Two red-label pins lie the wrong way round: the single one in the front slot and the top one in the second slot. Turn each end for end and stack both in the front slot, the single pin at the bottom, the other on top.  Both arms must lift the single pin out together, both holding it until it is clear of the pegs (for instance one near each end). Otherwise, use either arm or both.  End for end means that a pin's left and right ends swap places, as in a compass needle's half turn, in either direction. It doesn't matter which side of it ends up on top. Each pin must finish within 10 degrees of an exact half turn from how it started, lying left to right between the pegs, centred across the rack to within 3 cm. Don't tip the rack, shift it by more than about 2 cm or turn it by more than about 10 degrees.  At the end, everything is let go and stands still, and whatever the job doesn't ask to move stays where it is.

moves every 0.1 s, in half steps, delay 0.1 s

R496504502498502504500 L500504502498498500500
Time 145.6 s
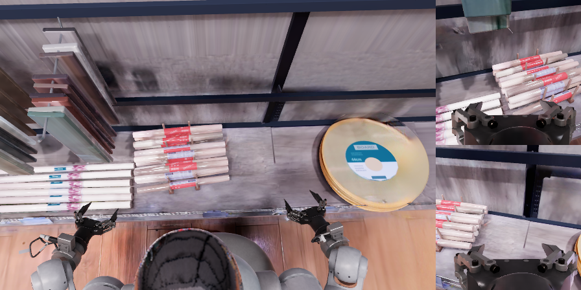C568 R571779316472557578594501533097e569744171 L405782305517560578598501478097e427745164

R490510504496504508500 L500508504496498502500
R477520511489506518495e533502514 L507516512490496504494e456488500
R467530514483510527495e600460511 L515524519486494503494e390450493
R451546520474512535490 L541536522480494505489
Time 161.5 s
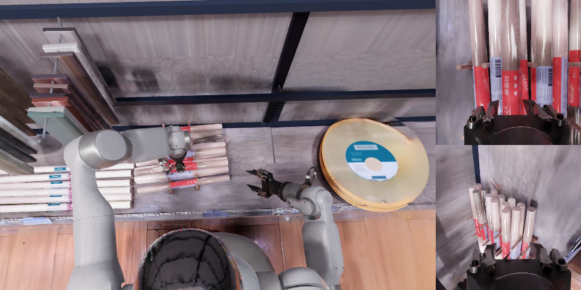C568 R529803337435563542512564424057e588766216 L464832355500600500488500599042e424685317

L502508502500500500460
L502502502500500500460
L500500500500500500470
L500500500500500500471
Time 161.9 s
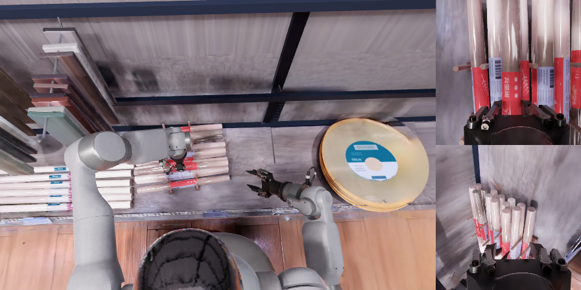C568 R529803337435563542512564424057e588766216 L463834355500600499488501599030e423688317

L502500500500500500471
L502500502500500500471
L500500502
hold
hold
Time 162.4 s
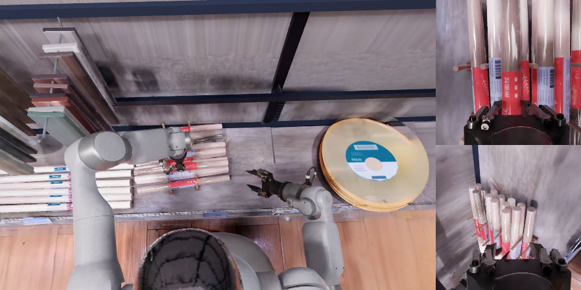C568 R529803337435563542512564424057e588766216 L463834355500600499487501599030e422687317

hold
L500488500
L500478500
L500450500
L500430498
L504428498500492498490
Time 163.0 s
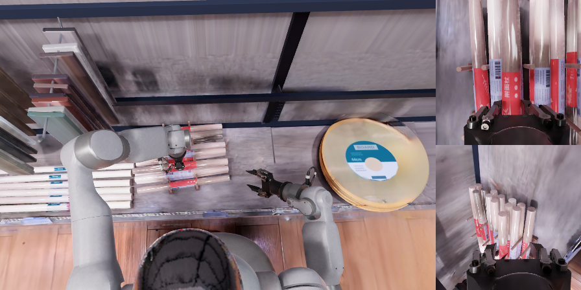C568 R529803337435563542512564424057e588766216 L463826356499600500487500599030e421682316

L504438494500484498490
L505464488500466500490
L507482488500450500490
L507496480498428498490
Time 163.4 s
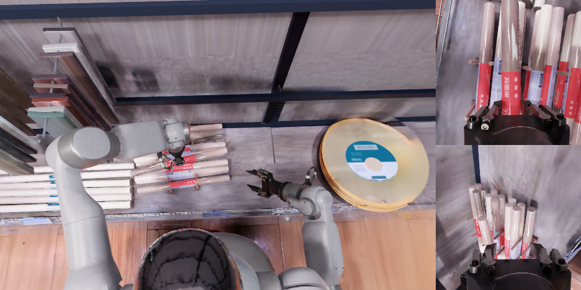C568 R529803337435563542512564424057e588766216 L463817355499600501463499593030e416677314

L507498478498412498490e476512495
L507498474498402498490e490498498
L505496474500394500490
L500498466498384502490
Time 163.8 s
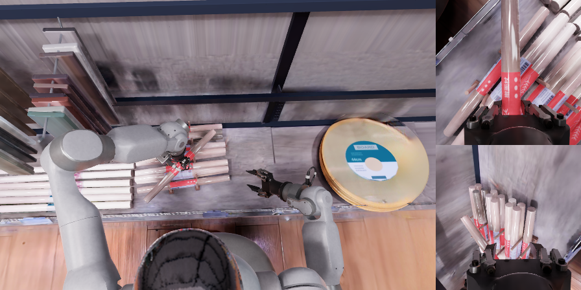C568 R529803337435563542512564424057e588766216 L465817352501600501415500553030e411680313

L498498458496376502490
L500498454496376502490
L502498452496384500490e449542484
L508498460498394498490e443554479
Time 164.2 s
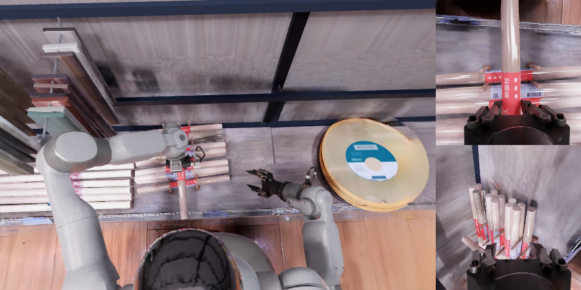C568 R529803337435563542512564424057e588766216 L465817347499600501402500478030e408681312

L512498465498394496490
L513498473500398498490
L509498478500398498490
L509498482504408496490e479518487
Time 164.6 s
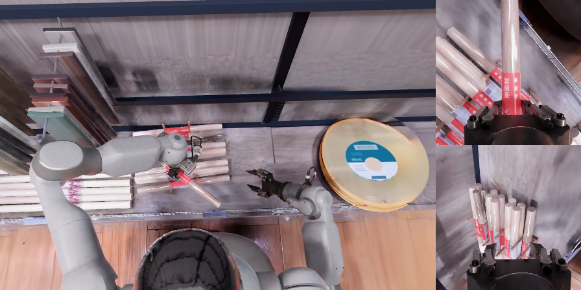C568 R529803337435563542512564424057e588766216 L466817341500600500456500410030e400688309

L507498488508416494490e545414518
L502504494516434499490
L488508505524436503490e591392530
L474518505526448507490e567438521
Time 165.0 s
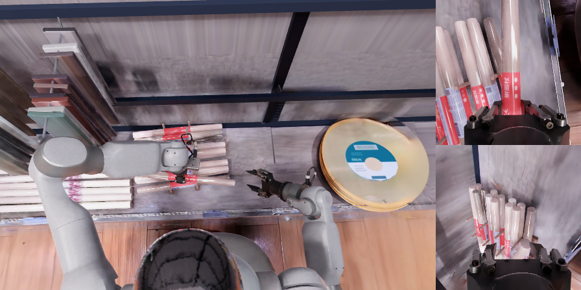C568 R529803337435563542512564424057e588766216 L470818339504600506495506400030e404683310

L472526501526462509490e543482514
L484520491514486507490
L498514490506498502490
L500504498e532480508
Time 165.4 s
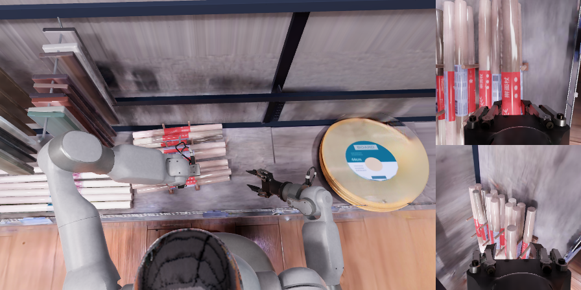C568 R529803337435563542512564424057e588766216 L466822340497598520516520403030e412678313

L502500496e544468508
L500496502
L496498502
hold
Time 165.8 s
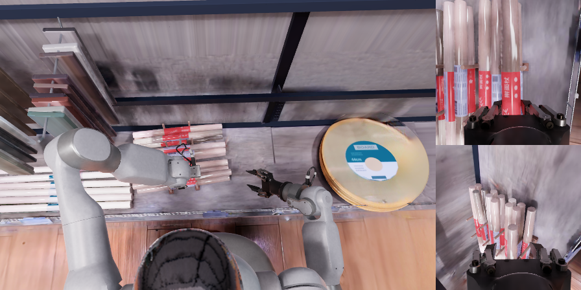C568 R529803337435563542512564424057e588766216 L466823340497598520516520403030e417675314

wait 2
L500504500
L500510500
L500518500e530498507
L498524502e536500510
L496524506
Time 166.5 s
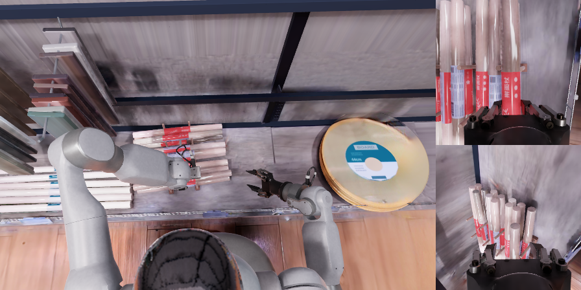C568 R529803337435563542512564424057e588766216 L467825339498598520515520403030e420676315

L496526506
L500536502
L500546498
L498550498
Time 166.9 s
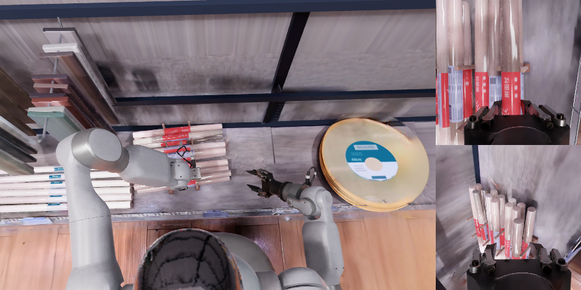C568 R529803337435563542512564424057e588766216 L466832341497598521516521404030e423680316

L498546500
L498532498
L500518498
L502506498
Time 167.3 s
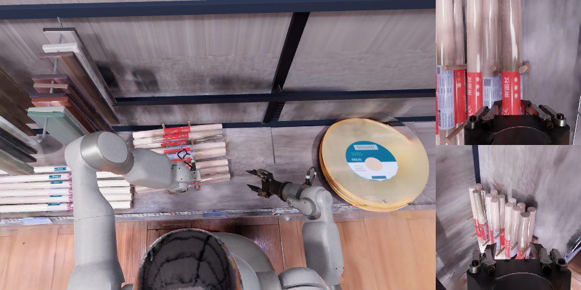C568 R529803337435563542512564424057e588766216 L466838341497598521516521404030e424685317

L502504500
L500502500
hold
L500500498500502500514
L500498498500502500514
L500484494500500500512
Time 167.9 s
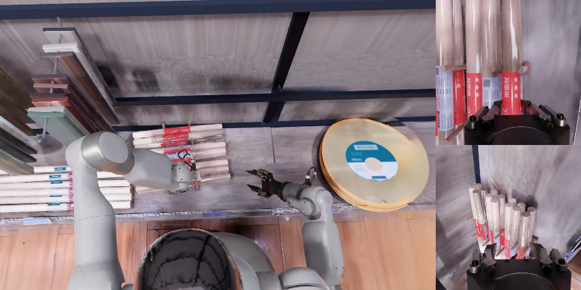C568 R529803337435563542512564424057e588766216 L466838341497598521516521403034e424685317

L502472492
L503454488
L503440486
L505428478508500500500
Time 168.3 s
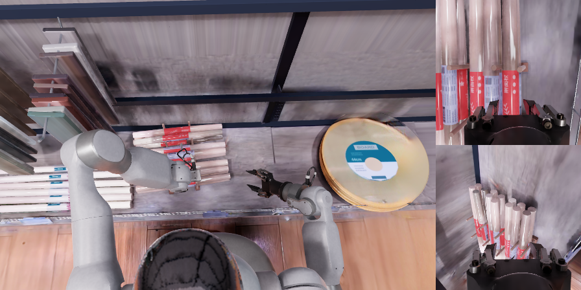C568 R529803337435563542512564424057e588766216 L466832339497598521516521404042e423680316

L505422472514500501500
L508438460522502503500
L506454466530502505500e514486501
L506482462516502503500e524496505
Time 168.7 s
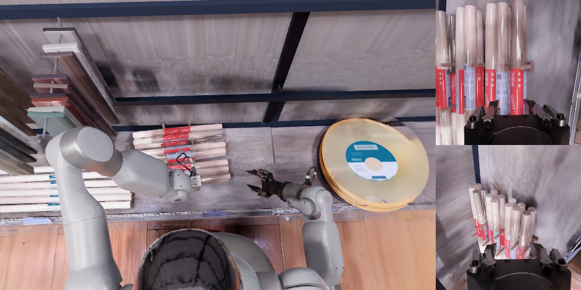C568 R529803337435563542512564424057e588766216 L466817337495593536516536408042e420672314

L503496476504504502500
L496498496
hold
hold
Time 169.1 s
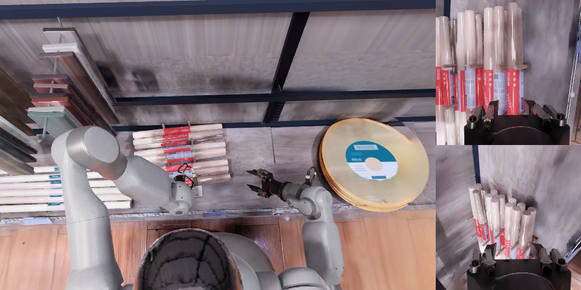C568 R529803337435563542512564424057e588766216 L467816333494591540514541410042e423672315

hold
hold
hold
hold
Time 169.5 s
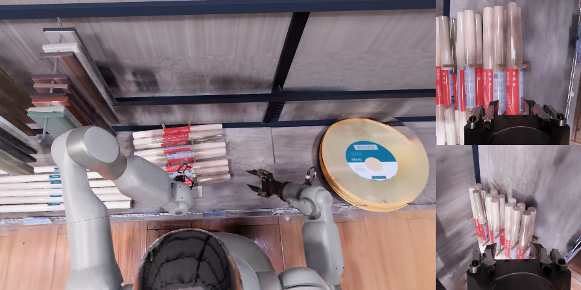C568 R529803337435563542512564424057e588766216 L467816333494591540514541410042e423672315

hold
hold
hold
hold
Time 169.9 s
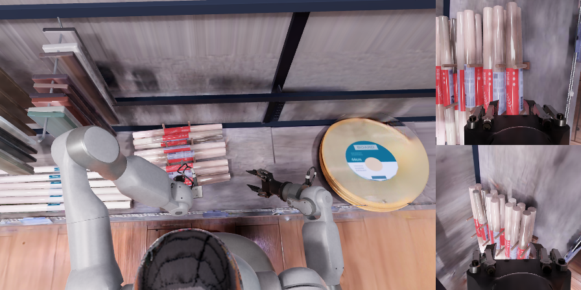C568 R529803337435563542512564424057e588766216 L467816333494591540514541410042e423671315

hold
hold
hold
hold
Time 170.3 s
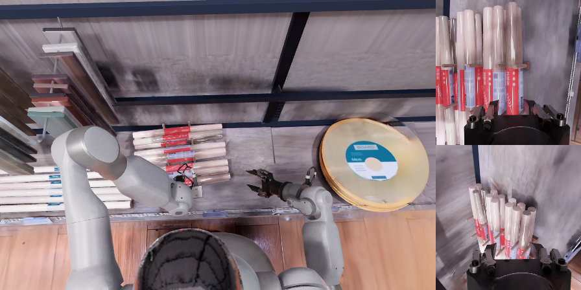C568 R529803337435563542512564424057e588766216 L467816333494591540514541410042e423671315

done
